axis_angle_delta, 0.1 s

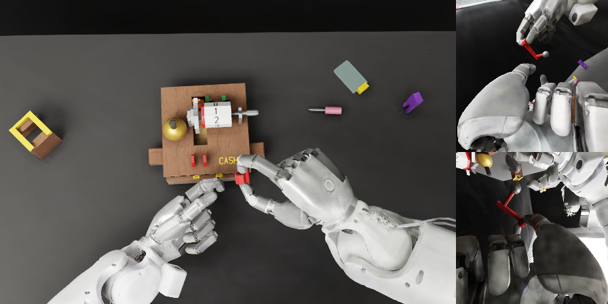R 398 -43 248, 35 81 -47, -83 3 -55, 13, tips -46 -81 192, -43 -102 191, -23 -75 100, -5 -78 94, 15 -85 83. L 394 -1 162, 25 -80 55, 46 -40 -79, 22, tips -41 82 194, -40 112 194, -17 77 102, 2 78 96, 21 80 84. Camera 260 -6 1026, 23 -3 -97, -11 -99 0

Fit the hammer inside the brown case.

right position: 0.0 0.0 0.0; rotation: 0.76 -0.53 -0.38 0.1; gripper: 0.0; thumb: 0.0 0.0 0.0; index: 0.0 0.0 0.0
left position: 0.4 -1.4 1.1; rotation: -0.57 -0.21 -0.79 0.2; gripper: 1.7; thumb: 0.1 0.2 -0.1; index: 0.1 -0.2 -0.1; middle: 0.0 0.0 0.0; little: 0.0 0.0 0.0
